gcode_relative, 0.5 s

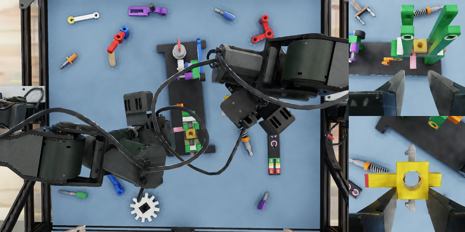R 29 -137 168, -20 11 -97, 77 63 -9, 31. L -47 42 195, 7 -52 -85, -99 -11 -1, 27. Camera 4 2 697, -2 3 -100, 0 -100 -3

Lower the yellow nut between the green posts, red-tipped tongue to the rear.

T1 G91 G1 X28.2 Y-1.2 Z7.2 A-0.2 B0.2 C-8.9 S0.0
T2 G91 G1 X0.0 Y0.0 Z0.0 A0.0 B0.0 C0.0 S27.6
